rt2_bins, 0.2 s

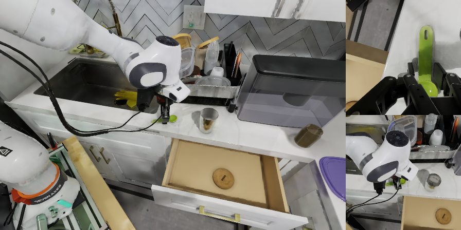R 471 -86 239, -5 6 -100, 61 79 2, 33. Camera 176 -466 782, 46 50 -73, 74 -67 0

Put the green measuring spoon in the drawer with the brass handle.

0 128 128 128 128 128 129 255
